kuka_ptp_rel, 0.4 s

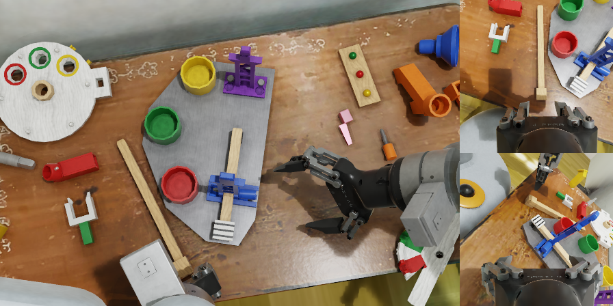R joints 9 32 -73 96 11 23 -36, 425 -78 73, 2 72 -70, 70 49 52, 99. L joints 156 59 -99 -127 -160 -39 -80, 312 75 80, 22 10 -97, 47 -88 1, 46. Camera 308 -7 864, 23 2 -97, 0 -100 -2

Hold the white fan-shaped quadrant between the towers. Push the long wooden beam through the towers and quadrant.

R: PTP_REL {A1 -0.07, A2 -0.33, A3 2.98, A4 -0.04, A5 -13.44, A6 9.27, A7 -0.73}
R: GRIP(100.0)
L: PTP_REL {A1 0.12, A2 -0.05, A3 -0.11, A4 -0.04, A5 0.19, A6 0.03, A7 -0.15}
L: GRIP(47.0)
